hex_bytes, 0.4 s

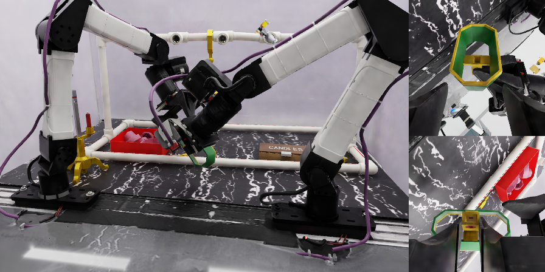R -38 262 710, -59 72 38, -57 -70 44, 22. L -58 226 769, 53 72 -44, 70 -67 -25, 76. Camera 383, 0 31 95, 100 0 0

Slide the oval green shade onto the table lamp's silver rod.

6EA79A7A07CA799A3EE888248AD6958928D49B2801
